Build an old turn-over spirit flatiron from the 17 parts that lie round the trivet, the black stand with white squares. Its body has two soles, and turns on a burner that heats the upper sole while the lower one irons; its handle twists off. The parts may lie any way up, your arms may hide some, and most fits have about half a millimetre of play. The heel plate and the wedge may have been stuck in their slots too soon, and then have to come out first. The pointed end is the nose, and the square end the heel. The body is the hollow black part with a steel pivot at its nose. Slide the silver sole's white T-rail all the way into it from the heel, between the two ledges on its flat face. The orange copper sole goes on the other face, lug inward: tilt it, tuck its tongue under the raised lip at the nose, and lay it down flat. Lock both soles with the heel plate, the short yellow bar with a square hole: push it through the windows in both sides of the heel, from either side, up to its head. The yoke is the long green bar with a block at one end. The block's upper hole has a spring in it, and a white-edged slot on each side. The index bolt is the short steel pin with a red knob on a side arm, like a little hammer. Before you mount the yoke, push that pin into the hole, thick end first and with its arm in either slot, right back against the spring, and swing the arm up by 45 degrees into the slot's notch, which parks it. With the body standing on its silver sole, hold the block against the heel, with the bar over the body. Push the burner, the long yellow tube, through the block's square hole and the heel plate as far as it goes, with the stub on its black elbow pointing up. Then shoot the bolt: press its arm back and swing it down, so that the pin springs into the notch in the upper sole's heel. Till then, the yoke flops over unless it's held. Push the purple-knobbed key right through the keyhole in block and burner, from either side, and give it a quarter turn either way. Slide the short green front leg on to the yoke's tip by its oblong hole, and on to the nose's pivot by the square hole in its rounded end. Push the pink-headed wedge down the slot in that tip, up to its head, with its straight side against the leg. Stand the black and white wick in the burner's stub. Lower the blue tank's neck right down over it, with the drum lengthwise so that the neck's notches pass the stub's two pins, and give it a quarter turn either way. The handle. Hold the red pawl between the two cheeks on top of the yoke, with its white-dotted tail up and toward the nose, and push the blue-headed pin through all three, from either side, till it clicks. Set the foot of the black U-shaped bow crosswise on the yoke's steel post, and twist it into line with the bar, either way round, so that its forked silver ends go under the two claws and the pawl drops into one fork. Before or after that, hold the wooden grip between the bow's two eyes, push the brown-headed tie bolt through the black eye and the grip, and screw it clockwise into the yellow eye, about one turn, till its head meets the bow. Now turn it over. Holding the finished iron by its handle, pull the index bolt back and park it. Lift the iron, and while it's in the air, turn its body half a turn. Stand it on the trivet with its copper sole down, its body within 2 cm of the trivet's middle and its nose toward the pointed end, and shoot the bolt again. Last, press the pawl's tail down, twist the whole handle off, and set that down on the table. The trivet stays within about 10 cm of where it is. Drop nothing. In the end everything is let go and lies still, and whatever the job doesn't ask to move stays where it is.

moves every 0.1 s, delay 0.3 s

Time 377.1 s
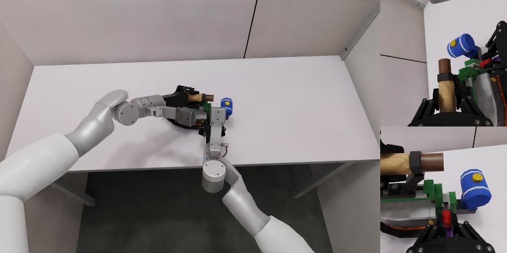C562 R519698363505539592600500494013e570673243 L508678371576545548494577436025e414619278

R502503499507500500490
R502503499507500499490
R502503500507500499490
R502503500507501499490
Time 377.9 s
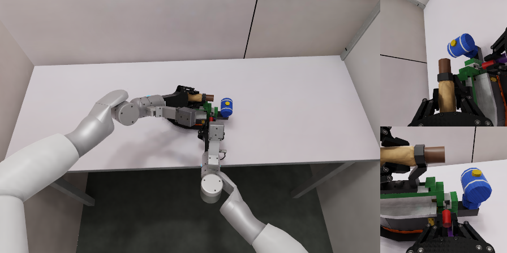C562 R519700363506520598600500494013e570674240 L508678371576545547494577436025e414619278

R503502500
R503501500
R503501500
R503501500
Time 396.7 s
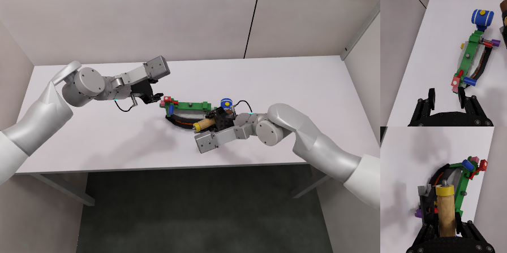C562 R515680350448571548468432566025e607617265 L478661368550570551536537414039e398606269

R504529497
R503523497
R500512498
R500506498
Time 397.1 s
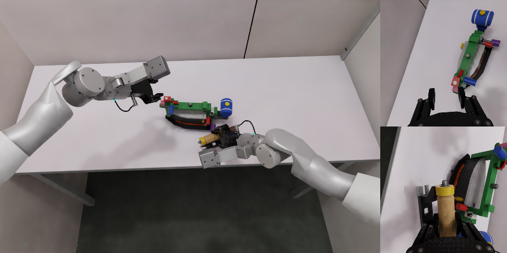C562 R520696345451571550472433568025e610624261 L478661368550570551536537414039e398606269

R500503500
R500503500
R500502499
R500502499
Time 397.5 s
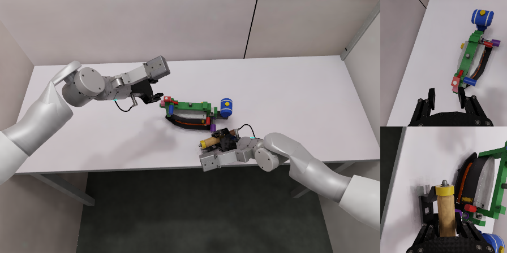C562 R520700345451572550472433569025e609626261 L478661368550570551536537414039e398606269

R500502499
R500502499
R500502499
R500502499
R500502499
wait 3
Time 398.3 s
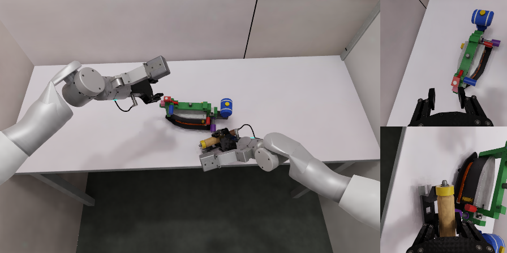C562 R520700345451572550472433569025e609626261 L478661368550570551536537414039e398606269

hold
R501505500
R501510500
R501512500
R500512500
R500507500
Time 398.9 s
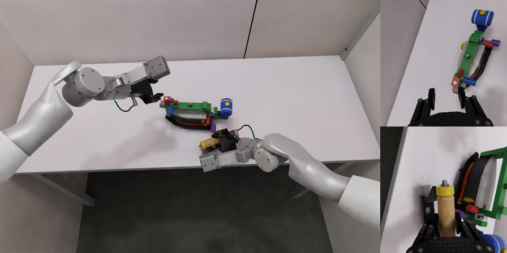C562 R520702345451572550472433569025e609626261 L478661368550570551536537414039e398606269

R500502499
hold
hold
R500500500500500501520
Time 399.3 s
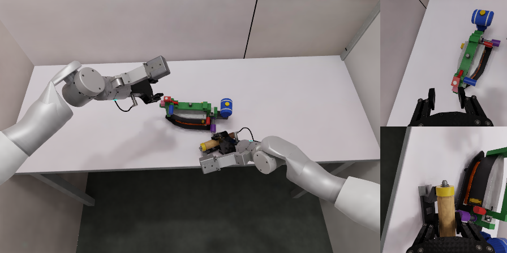C562 R520705345451572550472433569025e608628261 L478661368550570551536537414039e398606269

R500500500500500501520
R501500500500500500517
hold
hold
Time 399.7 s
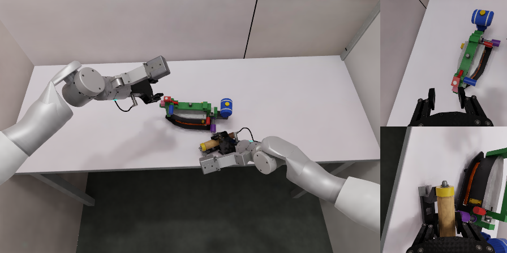C562 R520705345451571550472433568034e608628261 L478661368550570551536537414039e398606269

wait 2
R506493496
R510486491
R511482489
R511481488
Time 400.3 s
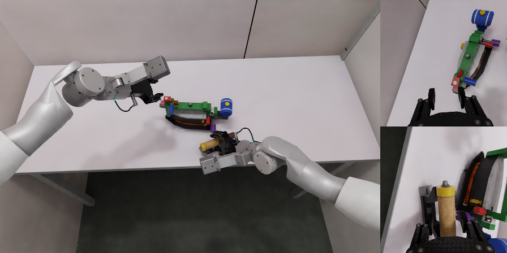C562 R520705344451572550472433568044e609627260 L478661368550570551536537414039e398606269

R509484490
R506488493
R502494496
R500497499
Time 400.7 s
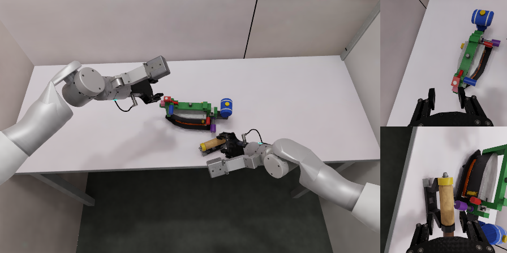C562 R525699340451572550471433568044e614624256 L478661368550570551536537414039e398606269

hold
hold
hold
hold
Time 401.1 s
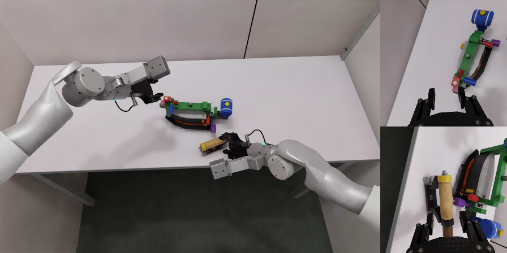C562 R526697338451572550471433568044e615623254 L478661368550570551536537414039e398606269

hold
hold
hold
hold
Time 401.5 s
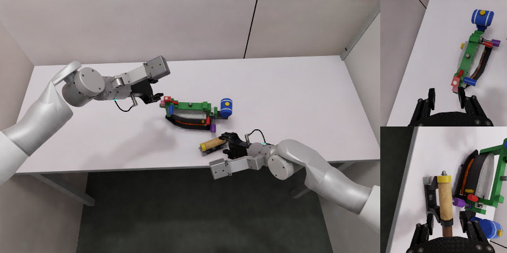C562 R526696338451571550472433568044e615623254 L478661368550570551536537414039e398606269

hold
hold
hold
hold
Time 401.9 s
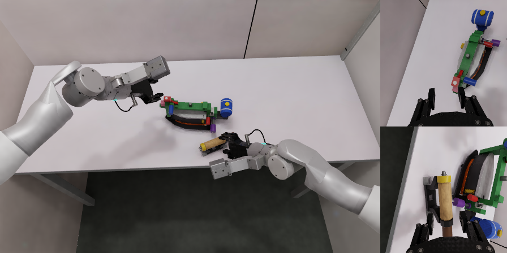C562 R526696338451571550472433568044e615623254 L478661368550570551536537414039e398606269

hold
hold
hold
hold
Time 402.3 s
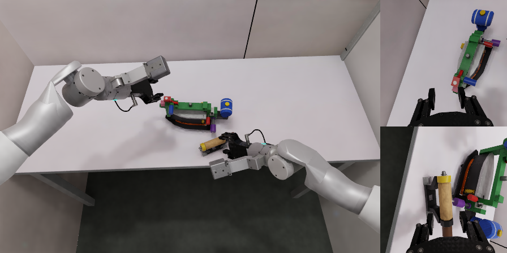C562 R526696338451571550472433568044e615623254 L478661368550570551536537414039e398606269

done
